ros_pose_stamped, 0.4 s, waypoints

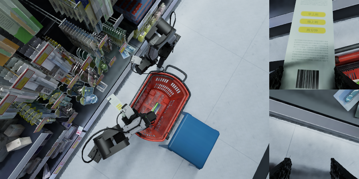R 117 -193 315, 43 5 -90, 27 -96 8, 50. L -22 164 421, 55 -2 -83, -24 -96 -13, 58. Camera -89 173 1488, 11 -16 -98, -84 -55 0
right_pose: {position: {x: 0.1169, y: -0.1930, z: 0.3150}, orientation: {x: 0.965, y: 0.139, z: 0.224, w: 0.007}}
right_gripper: {position: 0.0497}
left_pose: {position: {x: -0.0222, y: 0.1640, z: 0.4207}, orientation: {x: -0.948, y: 0.134, z: -0.288, w: 0.030}}
left_gripper: {position: 0.0578}

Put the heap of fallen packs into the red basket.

right_pose: {position: {x: 0.2120, y: -0.2670, z: 0.2526}, orientation: {x: 0.954, y: -0.024, z: 0.297, w: 0.027}}
right_gripper: {position: 0.0499}
left_pose: {position: {x: -0.0866, y: 0.1097, z: 0.4632}, orientation: {x: -0.868, y: 0.378, z: -0.316, w: -0.055}}
left_gripper: {position: 0.0530}
